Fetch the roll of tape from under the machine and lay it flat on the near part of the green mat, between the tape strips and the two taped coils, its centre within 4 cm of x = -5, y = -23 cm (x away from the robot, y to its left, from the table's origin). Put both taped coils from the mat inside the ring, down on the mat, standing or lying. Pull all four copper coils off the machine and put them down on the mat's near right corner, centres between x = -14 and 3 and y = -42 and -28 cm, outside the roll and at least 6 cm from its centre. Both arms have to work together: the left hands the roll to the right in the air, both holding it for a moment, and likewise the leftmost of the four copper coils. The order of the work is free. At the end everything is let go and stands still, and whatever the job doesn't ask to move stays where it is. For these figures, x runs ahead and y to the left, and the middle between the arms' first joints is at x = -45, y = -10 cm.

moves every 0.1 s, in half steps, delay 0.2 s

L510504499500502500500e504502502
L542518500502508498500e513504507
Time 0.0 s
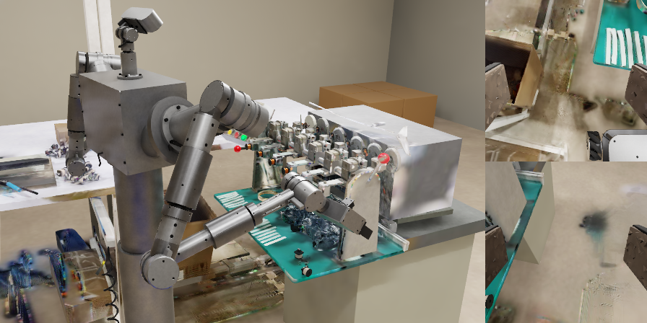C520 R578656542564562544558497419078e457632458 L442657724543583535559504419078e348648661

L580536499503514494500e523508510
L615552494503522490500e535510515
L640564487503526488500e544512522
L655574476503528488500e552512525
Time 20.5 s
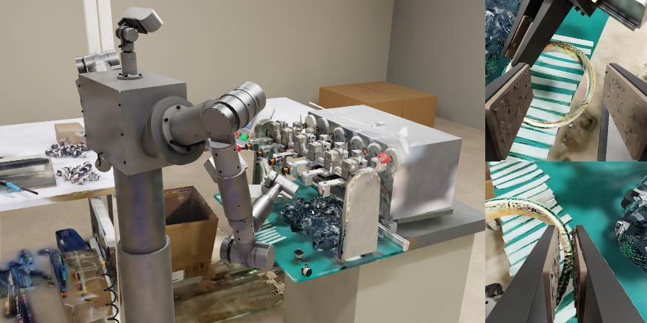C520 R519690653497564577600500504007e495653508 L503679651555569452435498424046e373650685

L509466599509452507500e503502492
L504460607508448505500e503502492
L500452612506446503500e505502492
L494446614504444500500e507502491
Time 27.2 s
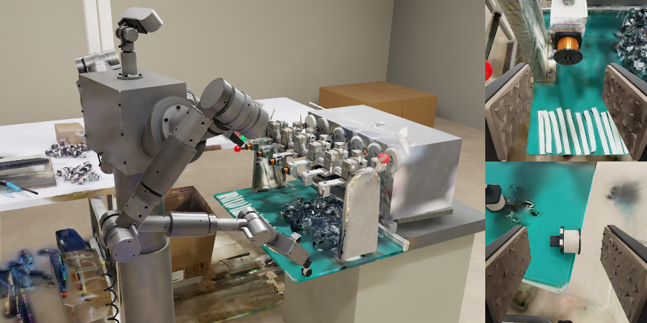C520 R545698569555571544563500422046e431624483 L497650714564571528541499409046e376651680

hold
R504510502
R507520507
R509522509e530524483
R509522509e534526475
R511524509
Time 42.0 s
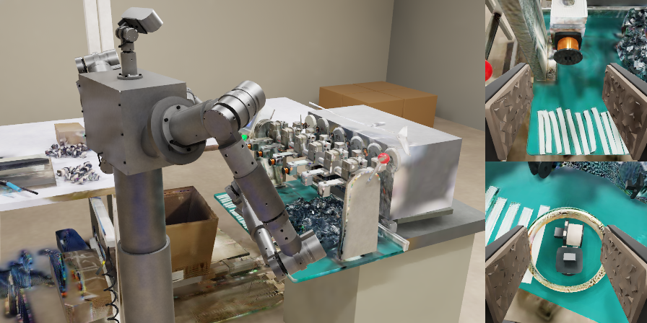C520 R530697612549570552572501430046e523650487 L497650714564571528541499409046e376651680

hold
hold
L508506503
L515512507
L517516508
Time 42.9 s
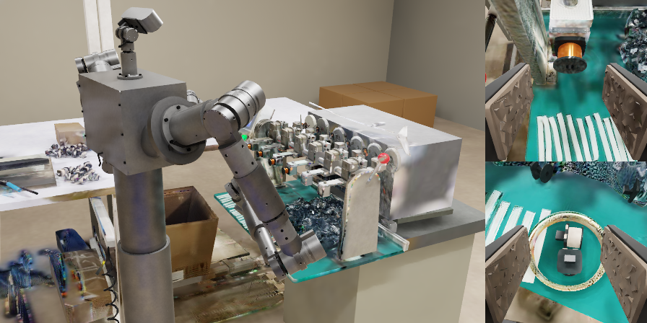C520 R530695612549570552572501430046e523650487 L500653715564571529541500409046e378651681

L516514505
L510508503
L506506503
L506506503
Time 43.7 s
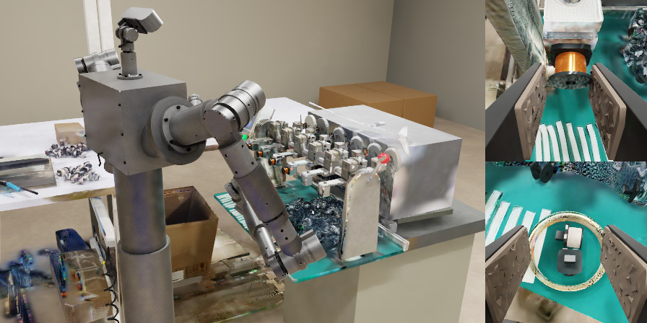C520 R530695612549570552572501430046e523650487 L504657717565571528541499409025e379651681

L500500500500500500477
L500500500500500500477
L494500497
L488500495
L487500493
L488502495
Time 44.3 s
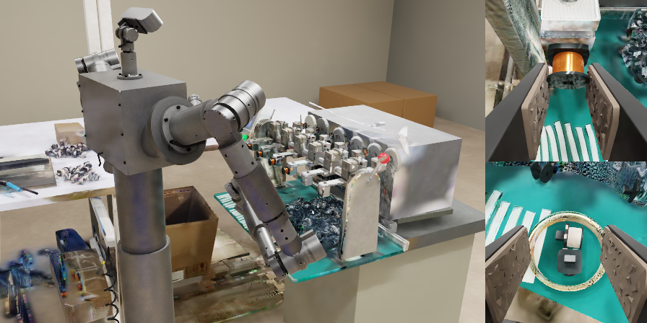C520 R530695612549570552572501430046e523650487 L504657717565571528541499409023e379651681

L490502497
L490500495
L490500495
L490500497
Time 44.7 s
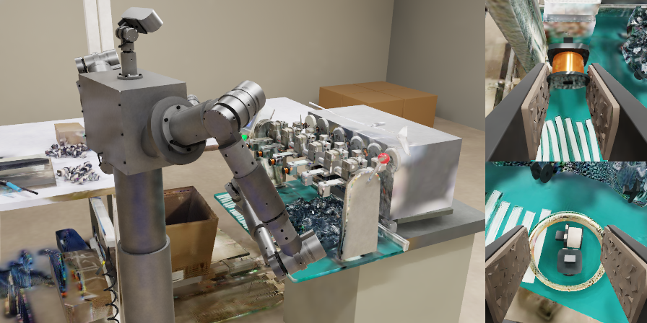C520 R530695612549570552572501430046e523650487 L502657716565571528541499409023e376651680

L492500497
L494500497
L490492495
L487482493
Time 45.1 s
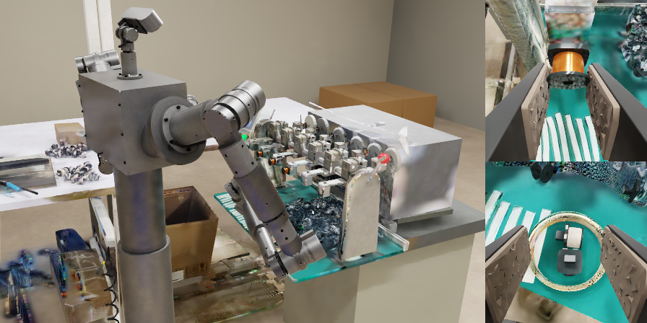C520 R530695612549570552572501430046e523650487 L500657715565571528541499409024e375651679

L488484495
L496494498
hold
hold
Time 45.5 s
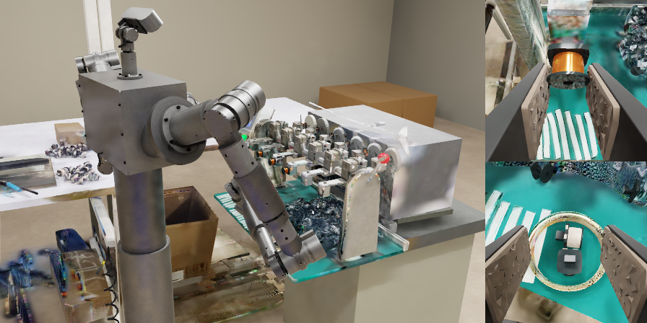C520 R530695612549570552572501430046e523650487 L498655714565571528541499409024e374651679

hold
L502502496502504500490e496500502
L508508483506514501490e486498501
L511518463510528499490e474498502
L515526445514540499490e460496502
L514532433516546499490e453494504
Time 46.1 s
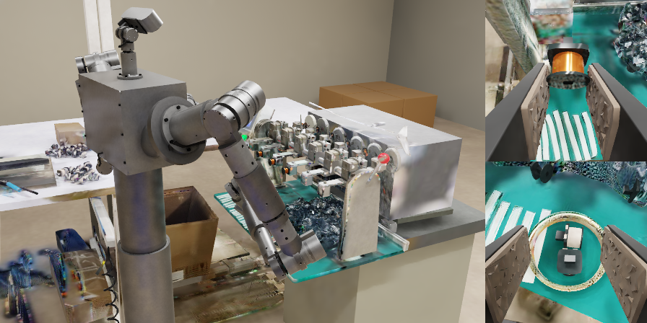C520 R530695612549570552572501430046e523650487 L499656711567570525534502406024e372651679

L511534423516548495490e447492503
L503536418517548493490e444490503
L495536417517546493490e444488503
L493532423513540491490e450488501
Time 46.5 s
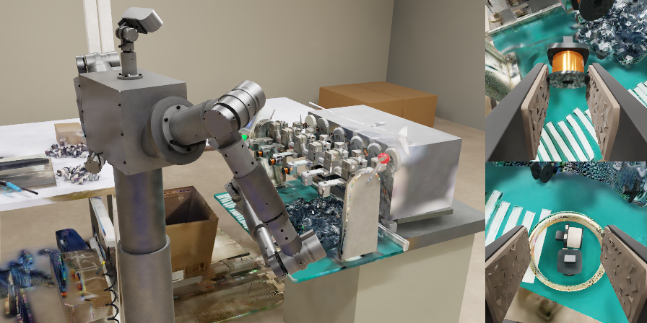C520 R530695612549570552572501430046e523650487 L503661696575565509500514401024e363650679

L490526433511532491490e456488500
L491520449509524493490e468490499
L493512471504514496490e482494500
L497506490e494498499
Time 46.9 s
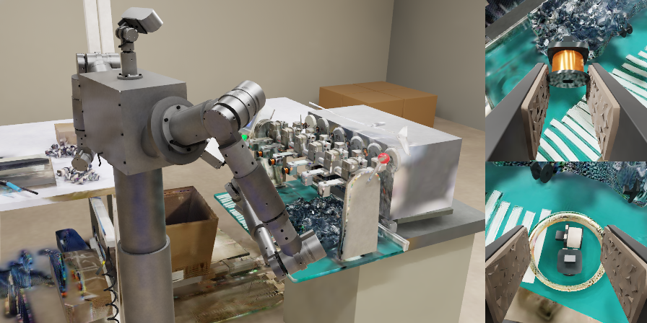C520 R530695612549570552572501430046e523650487 L502666682580560495476524406024e354648680

hold
hold
hold
hold
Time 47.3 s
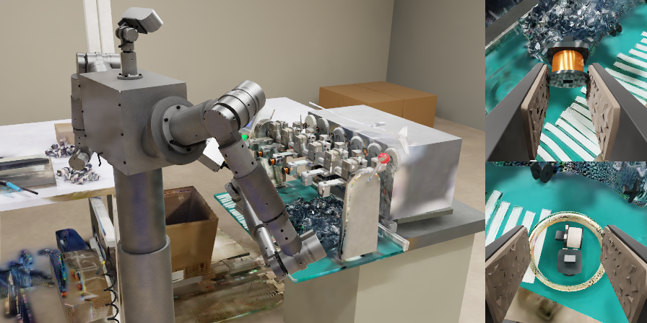C520 R530695612549570552572501430046e523650487 L501668678580559491471526408024e352647681

L507502487502506498490e505500509
L525510448506524497490e523498534
L543520407511544495490e546494564
L551532386515558491490e566486586
L546544390519562490490e579476598
L536552413523558490490e585466600
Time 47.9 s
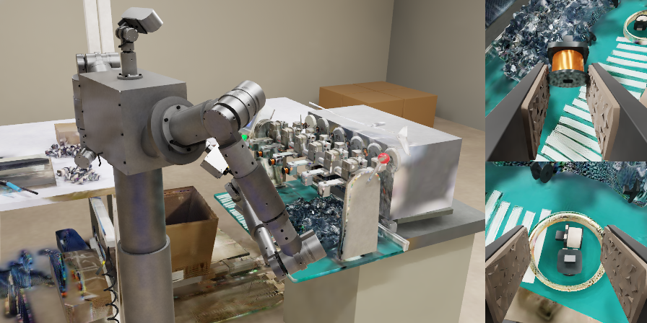C520 R530695612549570552572501430046e523650487 L505671667579558480456531416024e356646686

L529554446523550492490e584458594
L526550478521540492490e575456579
L522538502517528493490e559460562
L515522509510514497490e537474537
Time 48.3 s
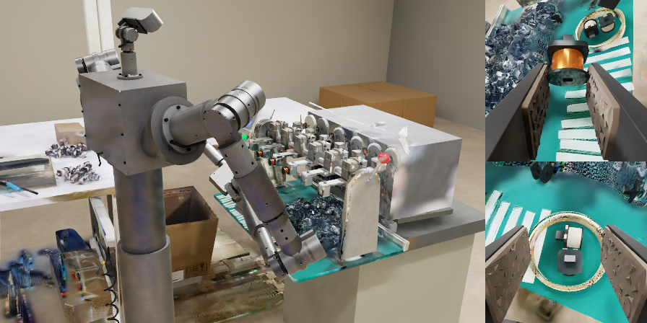C520 R530695612549570552572501430046e523650487 L513682647569558456428546448024e373640706

L507506507504504498490e515488513
hold
hold
hold
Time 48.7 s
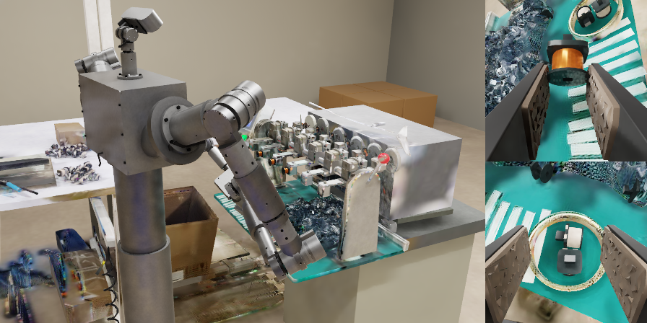C520 R530695612549570552572501430046e523650488 L516688648565560453424552461024e381634715

hold
R497498508500492498500e510496503
R489490533499474492500e535490509
R479482558500452482500e567478518
R467474575502434474500e594462525
R463474575501424466500e612446530
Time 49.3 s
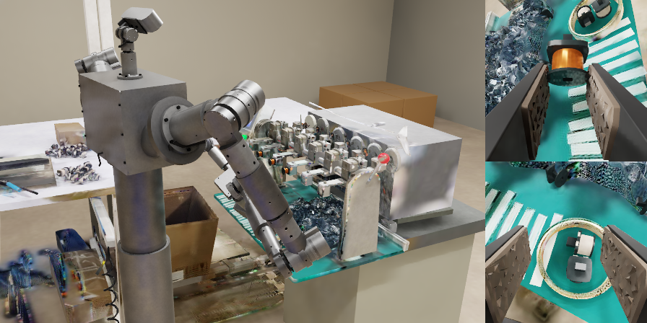C520 R529694615546569555578498437046e526649488 L516688648565560453424552461024e381634715

R464474567501420462500e617432535
R471474552502420460500e616420533
R485474537502428460500e608412530
R496474526503438464500e592412528
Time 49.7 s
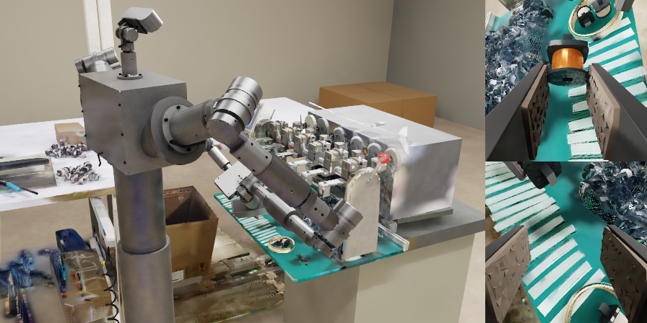C520 R519688632521559578596473494046e550636495 L516688648565560453424552461024e381634715

R505474516505448470500e574418521
R511478509504464478500e553434513
R510486503501480486500e530460507
R506494501501492494500e512484503
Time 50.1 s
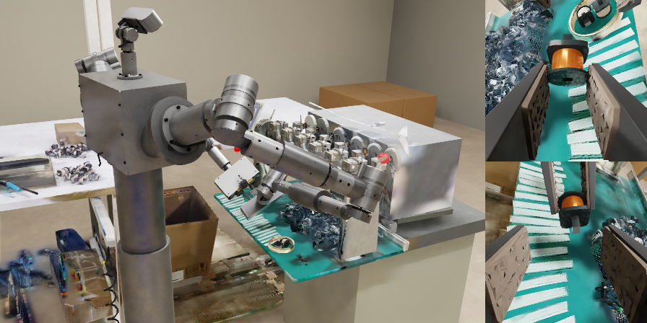C520 R517684636499554584580451533046e568620500 L516688648565560453424552461024e381634715

hold
hold
hold
hold
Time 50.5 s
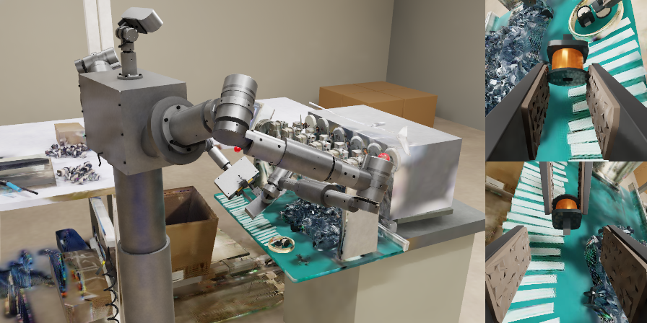C520 R518683636496554584576447538046e571616501 L516688648565560453424552461024e381634715

R502504504500500500494
R501508508500500500494
R503508508e481526486
R501508506e476534482
R502510502
R502506502
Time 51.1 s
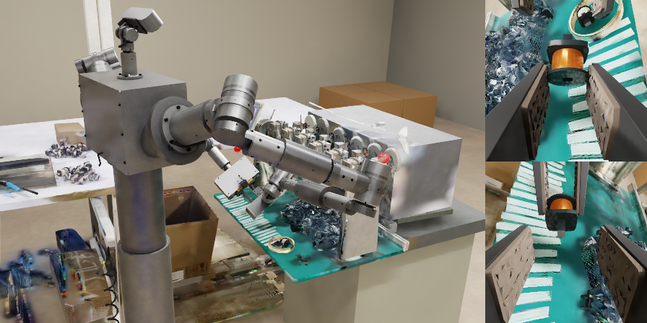C520 R519683638497554584575446538041e570618500 L516688648565560453424552461024e381634715

R500504504e483520490
R499504506e479524488
R499504506
R499506506
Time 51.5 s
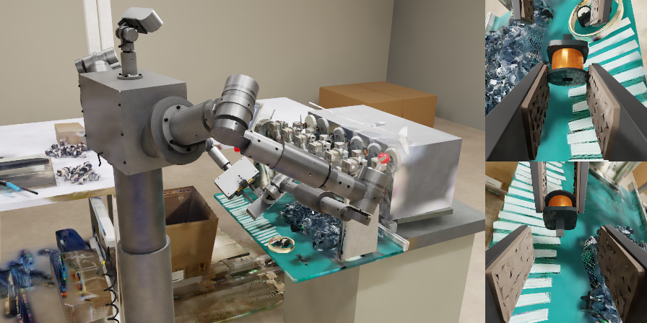C520 R519684639497554584575446538041e567622498 L516688648565560453424552461024e381634715

R499504506
R499504506e483520492
R501504506e479522490
R500506502
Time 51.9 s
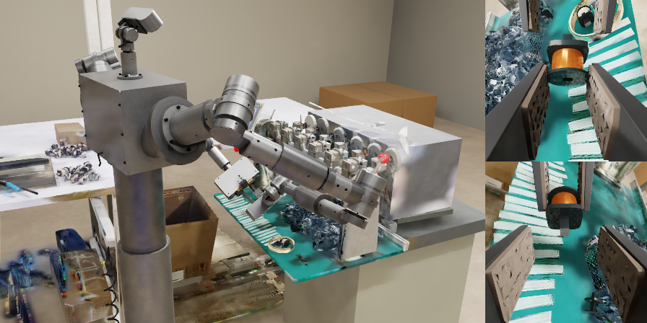C520 R519685640497554584576446537041e565624498 L516688648565560453424552461024e381634715

R498504502
R497504506
R499504506
R500502504e486514495
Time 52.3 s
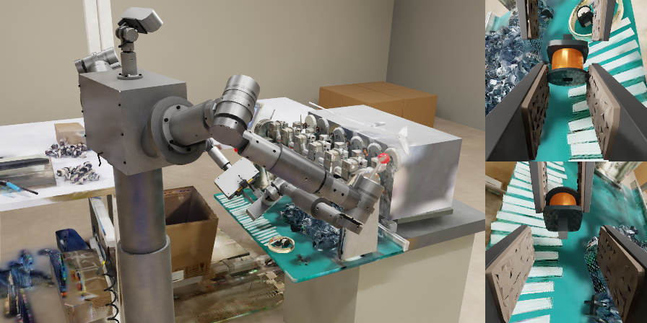C520 R519686641497554584576447537041e563626497 L516688648565560453424552461024e381634715

R500500502500500500460e487514493
R498502500500502502460
R500502500500500500479
hold
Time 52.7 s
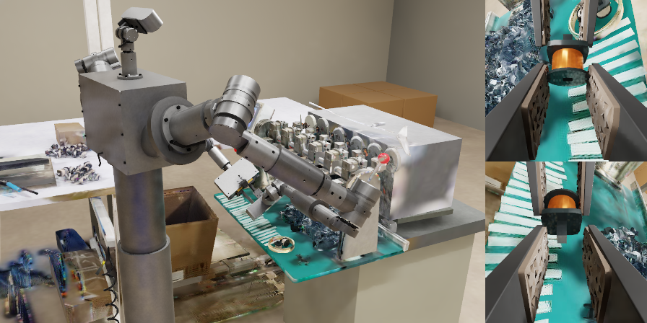C520 R519687642497554584576447538013e561628497 L516687648565560453424552461024e381634715

hold
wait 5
L500500500500500500514
L500500500500500500513
L500500500500500500508
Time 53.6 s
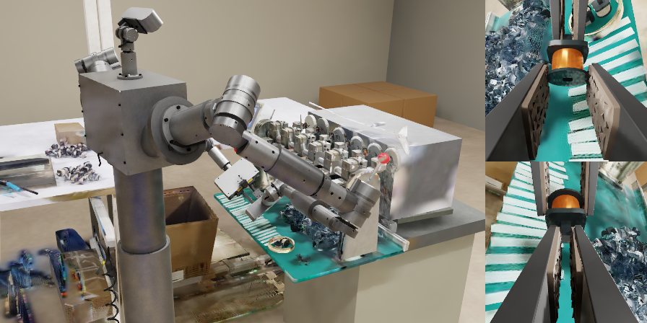C520 R519687642496554584576447538005e561628497 L516688648565560453424552462026e381634715

hold
hold
hold
L494490503500500500513
L487482509500500500513
